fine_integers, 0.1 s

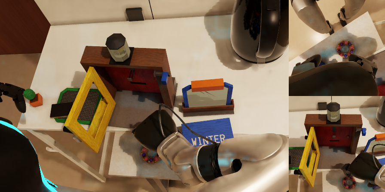R 215 -54 58, -16 7 -99, 43 90 -1, 64, tips -32 43 128, -32 116 124, -56 44 54. L 212 268 170, -15 -31 -94, 92 -40 -1, 28, tips 7 67 131, 3 101 134, 43 41 59. Camera 22 -196 708, 44 27 -86, 21 -96 -20
21494,-5429,5772,-6592,-28973,-446,6363,-3216,4289,12784,-3153,11613,12395,-5606,4437,5410,21207,26839,16996,24498,16025,-4469,2820,709,6653,13120,330,10143,13369,4298,4096,5870

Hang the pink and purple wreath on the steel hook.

21758,-3659,4490,-6920,-29016,-345,7045,-3210,4364,12790,-3137,11557,12394,-5600,4438,5384,21201,26820,16985,24497,16016,-4470,2716,711,6632,13129,317,10088,13353,4298,4096,5867
